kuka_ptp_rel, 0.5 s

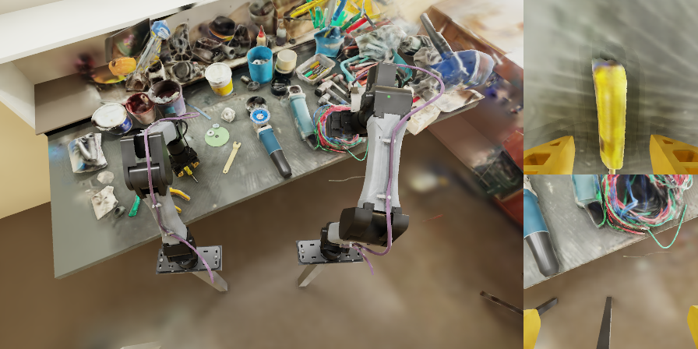R joints -13 77 97 -84 -7 -11, 269 -277 308, 44 1 -90, -1 -100 -2, 93. L joints 6 113 73 -51 0 -31, 342 262 19, -2 -1 -100, 59 -81 -1, 45. Camera -197 -13 925, 48 -1 -88, -6 -100 -2

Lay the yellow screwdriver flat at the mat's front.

L: PTP_REL {A1 -0.01, A2 0.01, A3 -0.17, A4 0.18, A5 0.00, A6 -0.01}
L: GRIP(43.7)
